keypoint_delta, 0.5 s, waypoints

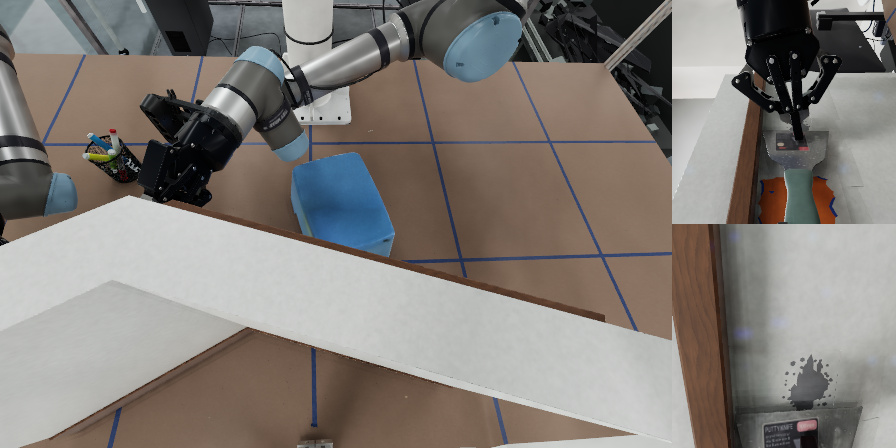R -339 352 57, 76 19 -62, -13 98 14, 0. L -227 344 154, -38 5 -92, 3 100 4, 26. Camera 703, 5 91 42, 100 -5 0

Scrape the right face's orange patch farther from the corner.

R521501514500506500501497499 L520501515499474499501526501
